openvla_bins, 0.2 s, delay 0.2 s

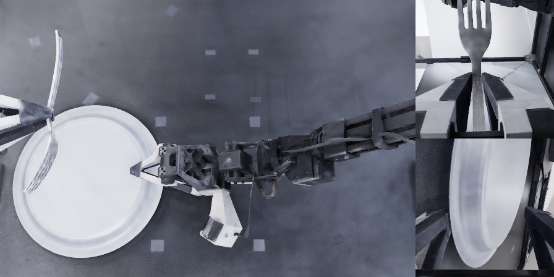R -96 60 752, -89 13 45, -46 -25 -85, 61. L -178 -24 493, 100 -3 2, -1 29 96, 7. Camera 785, -1 -28 -96

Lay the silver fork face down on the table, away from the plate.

143 124 113 128 127 128 255 128 128 128 128 128 128 0
